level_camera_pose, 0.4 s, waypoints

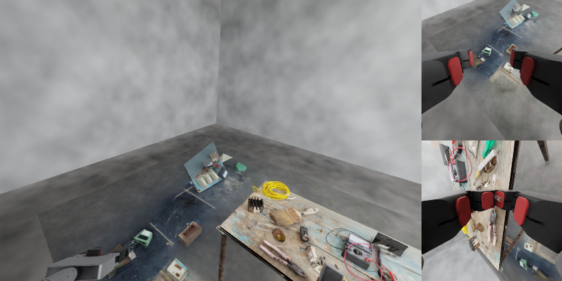R 444 764 412, 48 71 52, -49 71 -51, 2. L -439 832 580, -4 67 74, 100 3 3, 106. Base. Camera 824, 1 40 92, 100 -3 0
R611691353548571552451571449002 L390708395496567574600503503106 B500500500

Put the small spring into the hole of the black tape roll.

R611690353548571551451570448001
